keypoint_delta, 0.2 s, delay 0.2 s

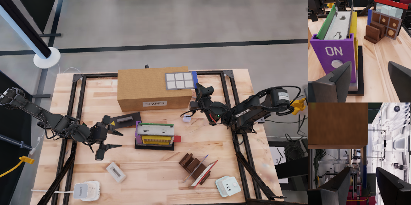R 219 867 486, -34 0 94, 0 -100 0, 30. L -156 836 199, 91 42 -5, -6 -1 -100, 43. Camera 1034, 0 91 41, 100 1 0

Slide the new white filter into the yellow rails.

R499501500500469500500529500 L500500500500500495500500504
